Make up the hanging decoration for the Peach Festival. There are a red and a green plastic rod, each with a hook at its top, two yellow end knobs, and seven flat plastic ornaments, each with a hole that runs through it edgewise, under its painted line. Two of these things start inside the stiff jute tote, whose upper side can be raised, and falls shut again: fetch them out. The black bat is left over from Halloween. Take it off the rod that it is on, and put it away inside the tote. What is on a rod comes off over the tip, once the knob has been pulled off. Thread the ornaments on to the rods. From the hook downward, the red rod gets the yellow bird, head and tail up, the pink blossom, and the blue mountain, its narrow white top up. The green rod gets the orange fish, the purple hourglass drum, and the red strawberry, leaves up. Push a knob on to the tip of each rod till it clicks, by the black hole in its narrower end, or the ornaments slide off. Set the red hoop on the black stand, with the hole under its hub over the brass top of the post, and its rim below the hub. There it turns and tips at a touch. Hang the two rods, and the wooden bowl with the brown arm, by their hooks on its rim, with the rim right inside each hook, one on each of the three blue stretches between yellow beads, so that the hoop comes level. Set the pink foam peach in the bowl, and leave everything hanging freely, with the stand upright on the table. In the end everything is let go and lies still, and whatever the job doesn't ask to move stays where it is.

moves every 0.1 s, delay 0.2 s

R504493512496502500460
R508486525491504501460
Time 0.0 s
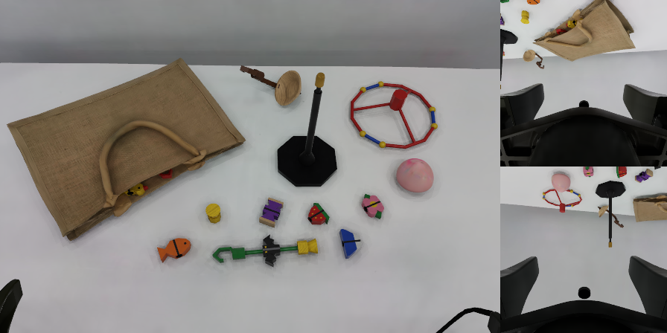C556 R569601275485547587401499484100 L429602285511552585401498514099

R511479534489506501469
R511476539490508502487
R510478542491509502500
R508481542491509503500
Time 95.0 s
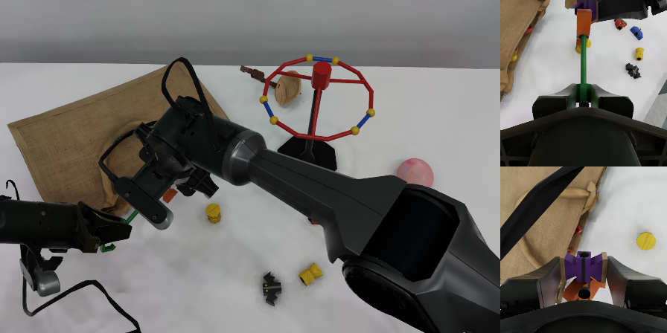C556 R466643343477591536573540444048 L450649321569568524565457437017

R485504480
R489503486499500500522
R494503493499500500522
R497502498499500500518
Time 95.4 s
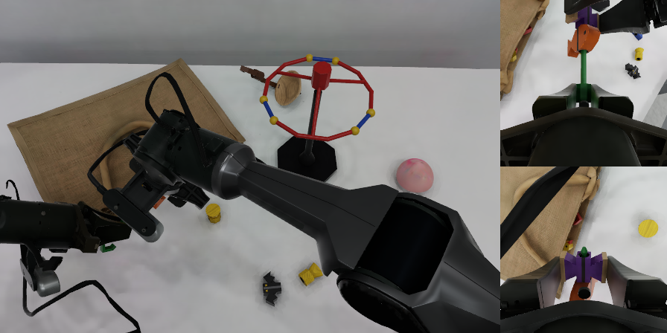C556 R463643338477590536573540444049 L450648321569568524564457437017

hold
hold
R500502501
R501502500
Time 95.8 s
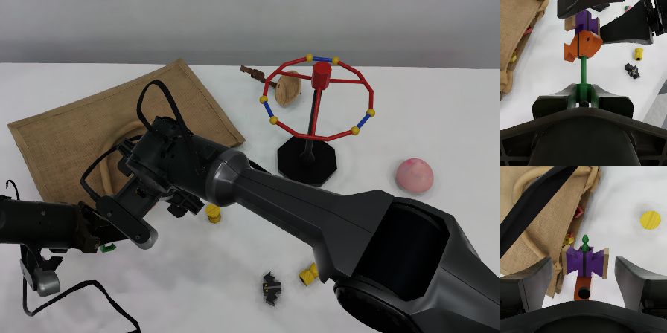C556 R461643337477590536573541445068 L450648321569568524564457437017

R509490495499502499500
R516477490
R518473489500502499500
R512478492 L497502493498495495490
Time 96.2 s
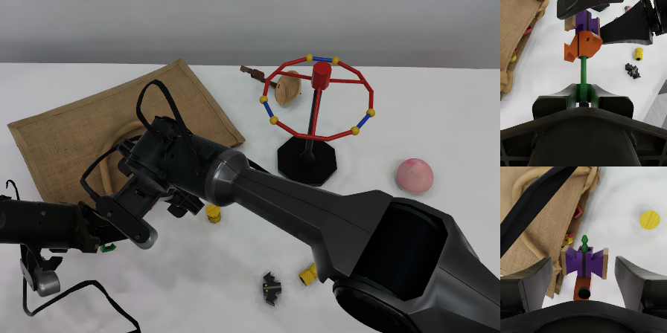C556 R462643336478591535573540444068 L450648321569568524564457437017

R506489496 L494505487496490490490
R518502500500504497500 L493504485495488487490
R532509503500507495500 L495501488497487487490
R539510505500509494500 L496499492498488488490
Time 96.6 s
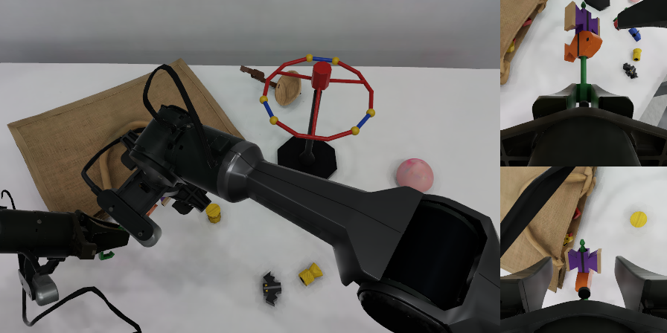C556 R465637334478591536572540443068 L449650318571566525565451442017

R541510509500509494500 L498498496499492491490
R542510510500509494500 L500498500500496494490
R543512509499509494500 L501497501500498497490
R529507506500506496500 L501497501500498497490
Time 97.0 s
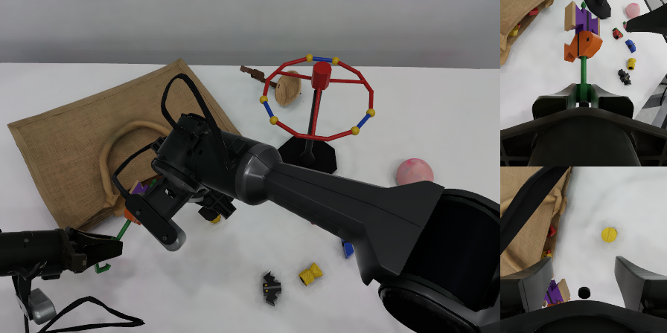C556 R476641334488593536570534437068 L447651315574560531566443451017

R529507505500506496491 L501497501500498498490
R533508504499506495491 L500497502
R540511504498507494495 L500498502
R531508504499505495500
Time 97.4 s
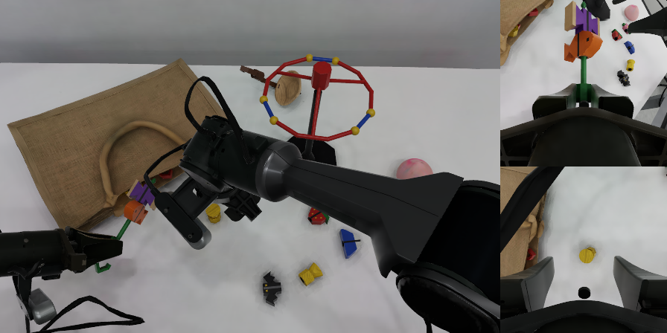C556 R488645335498594534566527430063 L447651315575559531566443451017

R532508504499506495500
R535510503498506494500
R542512502497507492500
R532508502498505494500
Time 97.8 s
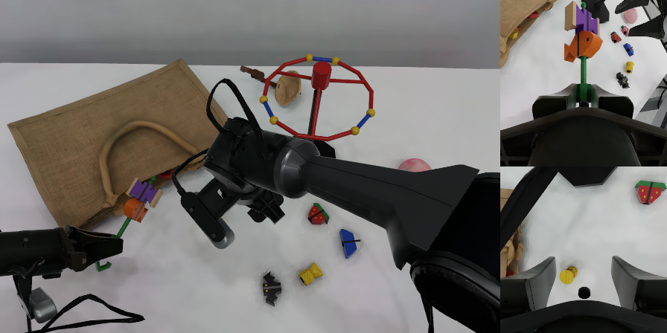C556 R499649336506595531562521425060 L447650315575558532565442451017

R533508502498506494500
R537510501497506493500
R541512500496507492500
R535510500497506493500
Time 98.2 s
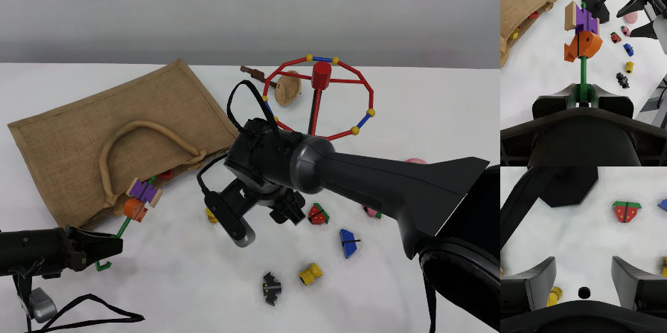C556 R508653336513595527558515420060 L447650315575558532565442451017

R530508501497505493500
R526508501498504494500
R526508500497503494500
R524510499497503494500
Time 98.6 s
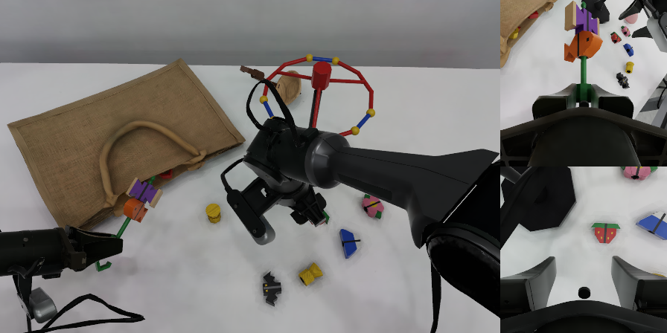C556 R518656337521595523554509416060 L447650315575558532565442451017

R521509499497503494500
R519508498497502495500
R517508498497502495500
R517507498498502495500
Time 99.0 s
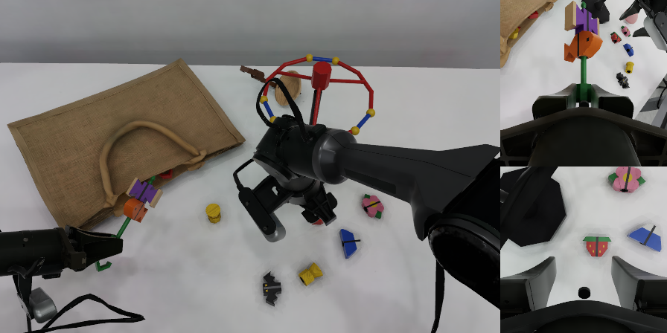C556 R523658337525595521551505414060 L447650315575558532565442451017

R516507498498501495500
R516507498498501495500
R514506497498501496500
R511505497498501497500
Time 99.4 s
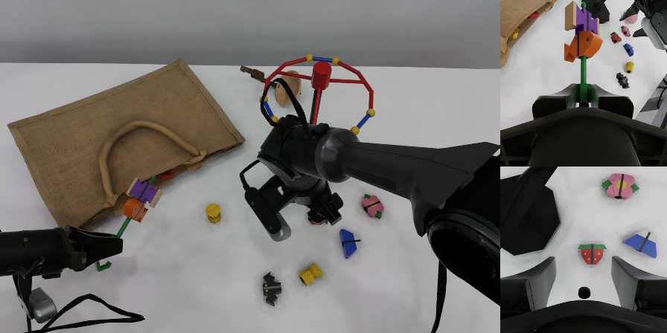C556 R526659338527594519550503413060 L447650315575558532565442451017

R509504497498501497500
R508504497498500497500
R507503497
R507503497
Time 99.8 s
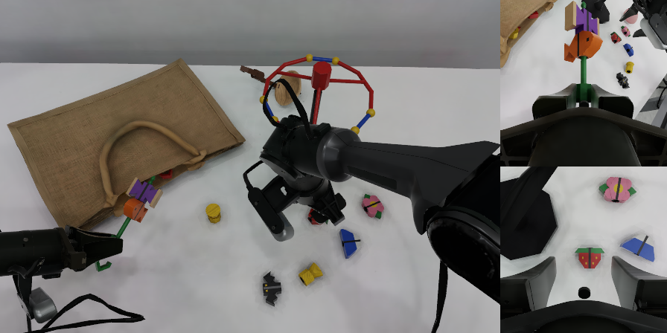C556 R527659337528594518549502413060 L447650315575558532565442451017

R506502498
R505502498
R503501499
hold
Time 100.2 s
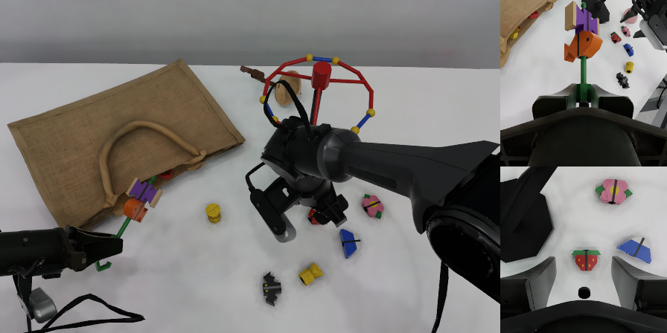C556 R528660337530594517549500413060 L447650315575558532565442451017

hold
hold
R500510501
R501519502
R500518502
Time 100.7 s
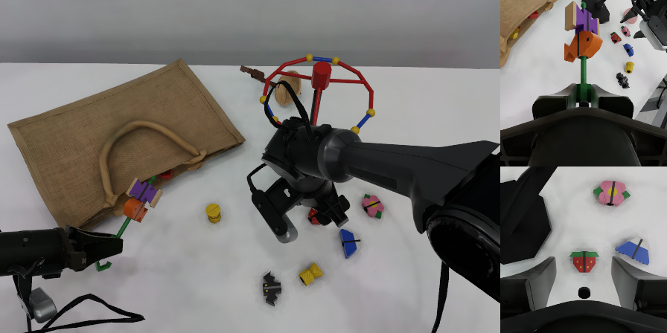C556 R529660337530594517549500413060 L447650315575558532565442451017

R499518503
R497515504502501503500
R497515504502501503500
R497511503
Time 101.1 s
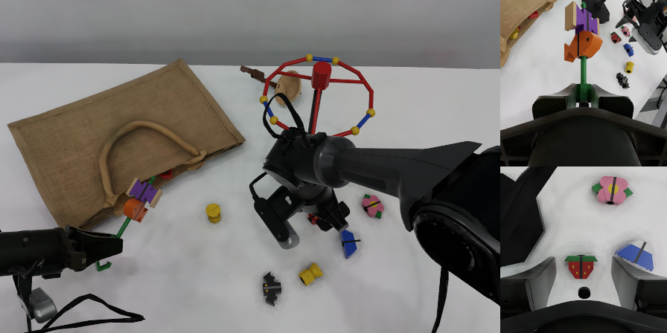C556 R530666336532593516550498413060 L447650315575558532565442451017

R497509503
R497508503
R497509503
R497509503
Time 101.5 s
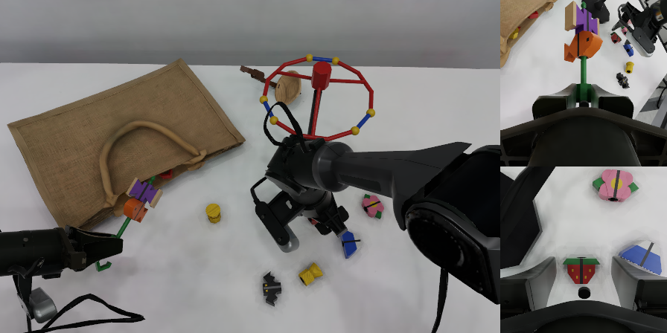C556 R530670337531594516549499413060 L447650315575558532565442451017

R498509502
R498507502
R497504502
R497502503
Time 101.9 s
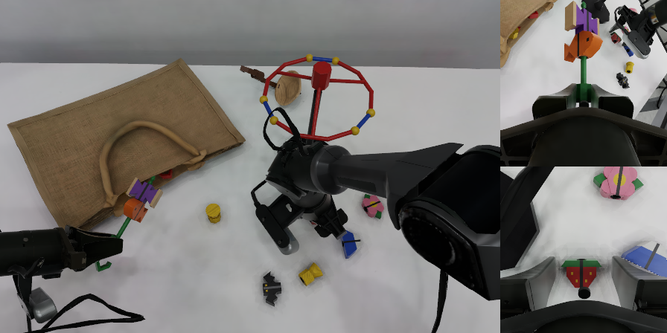C556 R531672337531594516549499413060 L447650315575558532565442451017

R497501503
R496501503
R496500503
R497500502
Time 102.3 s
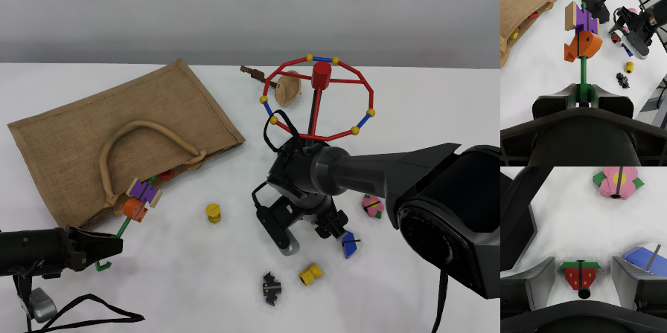C556 R531674337531594516549499413060 L447650315575558532565442451017

R498500502
R498500501
hold
R499499500500500500460
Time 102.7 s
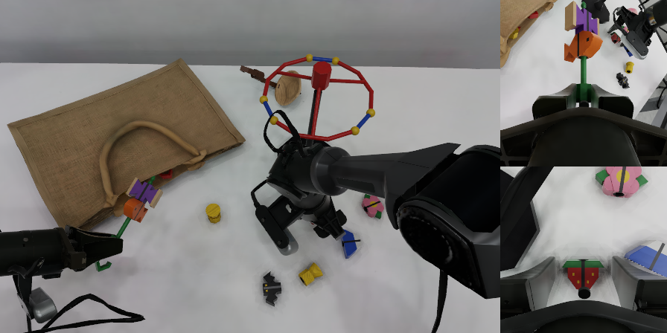C556 R530674337530594517549500413060 L447650315575558532565442451017

R499499500500499500460
R499499500500499500460
R500499500500500500460
R500500500500500500460
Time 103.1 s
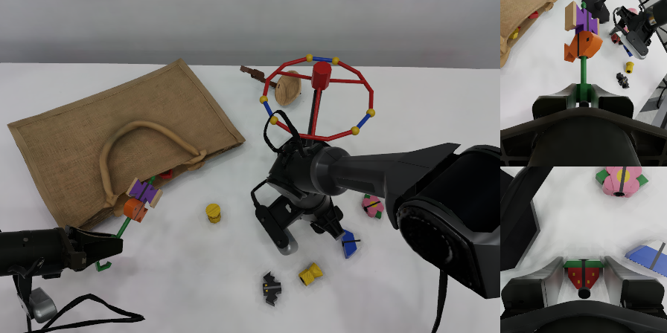C556 R530674337530594517549500413043 L447650315575558532565442451017

R499499500500500500460
R500499500
hold
R500500500
hold
R497486499
R495472498500501501490
R489473497501506505490
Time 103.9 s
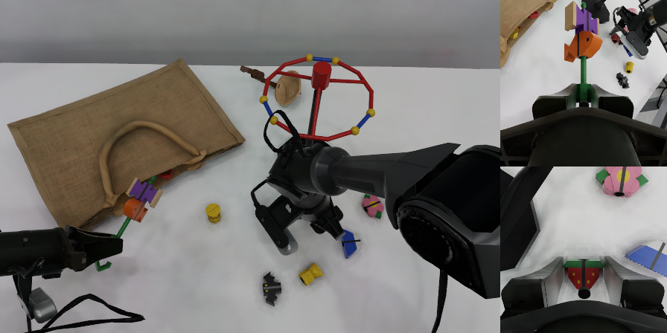C556 R530674337530594517549500413043 L447650315575558532565442451017

R482479497501512510490
R477489496501517513490
R475494496500520515490
R474493497500521516490
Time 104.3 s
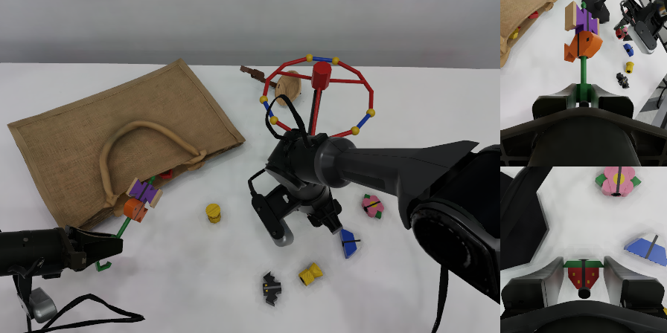C556 R528668338527595516543504410043 L447650315575558532565442451017

R472492499501521516490
R471491501501521516490
R470489502501522517490
R469488503500522517490
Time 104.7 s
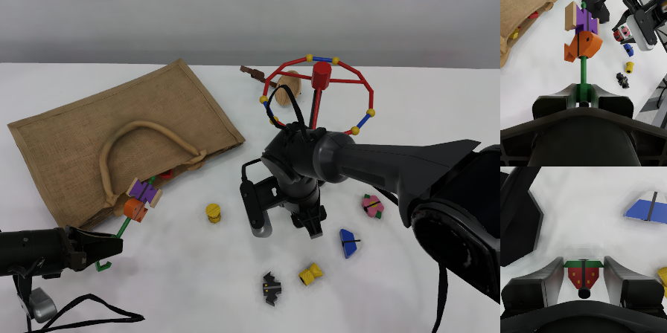C556 R521667336517598511521508402043 L447650315575558532565442451017

R469487503500522517490
R470486504500521517490
R470486504499521517490
R470485505498521517490
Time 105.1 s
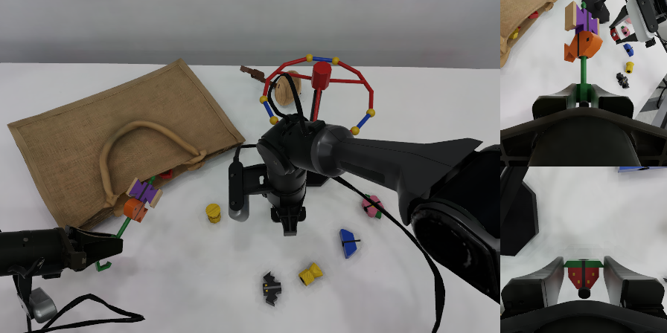C556 R513665336504599509496509401043 L447650315575558532565442451017

R470484505498522518490
R471484506498522517490
R472483507497522517490
R472481508496522517490
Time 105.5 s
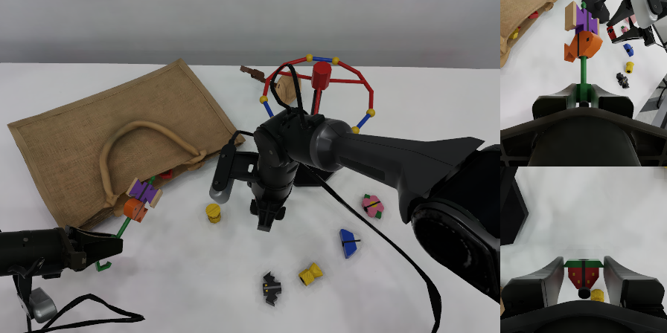C556 R505663337491599508473505404043 L447650315575558532565442451017

R472481507496522517490
R472482507495522517490
R472482507495522517490
R472482508494521517490
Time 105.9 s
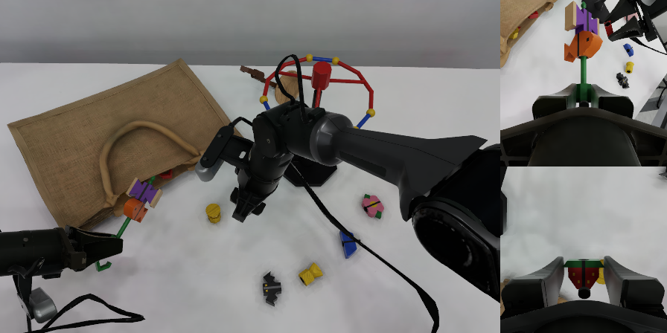C556 R498660338479597507454497411043 L447650315575558532565442451017

R473482508494521516490
R473482508493521516490
R474483508492521516490
R474484507491521516490
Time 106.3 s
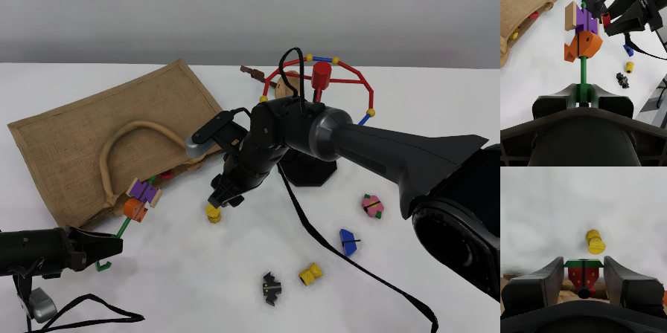C556 R489655339464593508435481426043 L447650315575558532565442451017

R475484507490520516490
R475483508490520516490
R476483508490520516490
R477483508489520515490
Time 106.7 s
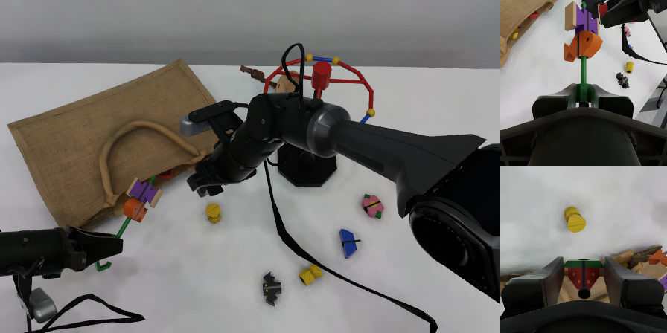C556 R482651340452587509425465444043 L447650315575558532565442451017

R477483508489519515490
R478484508488519515490
R478485508488519515490
R479486508487518515490
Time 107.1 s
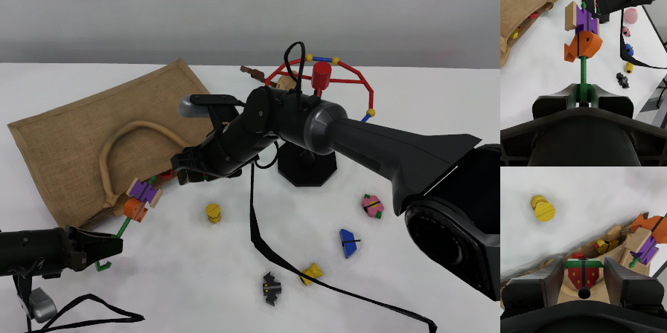C556 R475647342442581510422448466043 L447650315575558532565442451017

R479487507487518514490
R480488507486518514490
R481489508486518513490
R482491506486517513490
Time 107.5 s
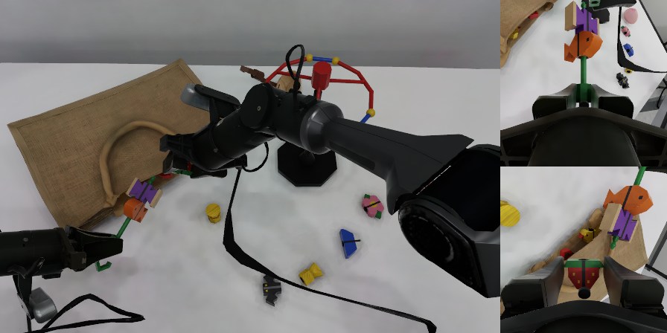C556 R469644343434574512425434490043 L447650315575558532565442451017

R483493505487516512490
R486495501491511509490
R489497497495506505490
R490498493498503503490
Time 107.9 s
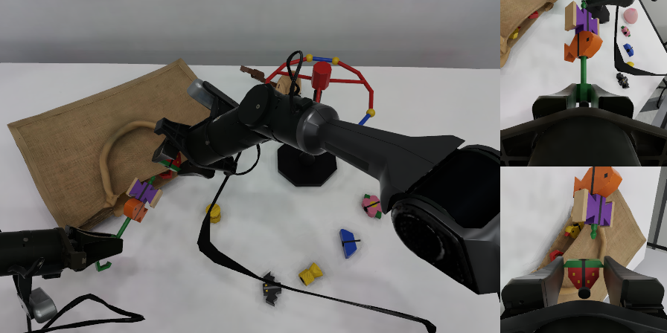C556 R466643345428568514433427511043 L447650315575558532565442451017

R492499491
R493500491
R493499491
R495496495
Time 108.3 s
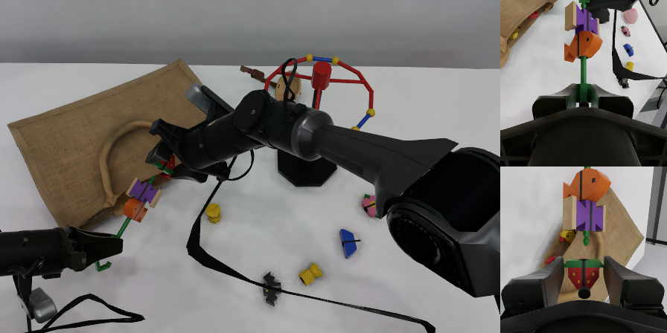C556 R463644344427566515436425518043 L447650315575558532565442452017

R496495497
R497494498
R497494499
R498494499
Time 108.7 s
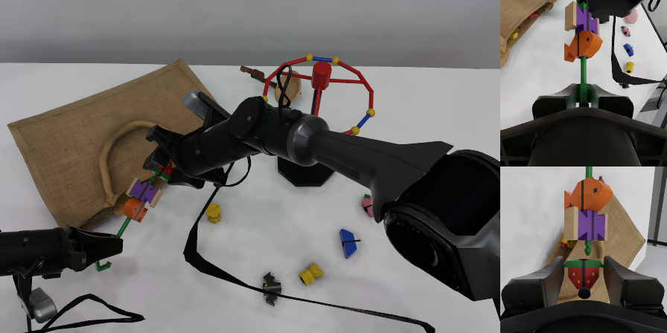C556 R462645342427566515436425518042 L447650315575558532565442452017

R498494499
R498495499
R498496499
R499497499
hold
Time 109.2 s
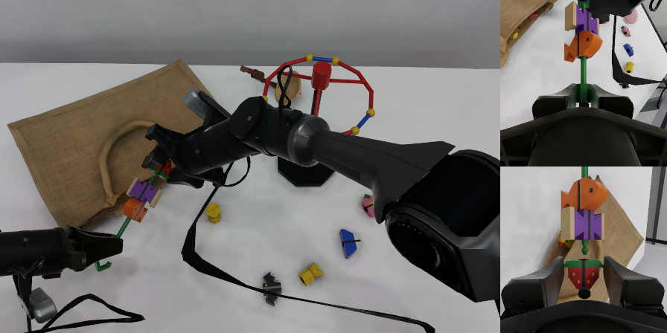C556 R461644342426566516437425519042 L447650315575558532565442452017

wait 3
R500501499
R500502498
R499501497
R498501497
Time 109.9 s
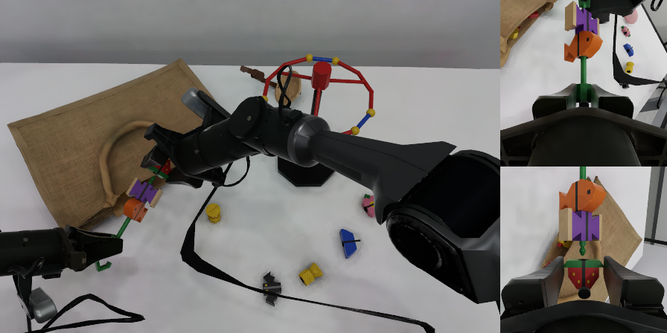C556 R461643342426565516437424518042 L447650315575558532565442452017

R498500497
R498500497
R498501495
R497502493
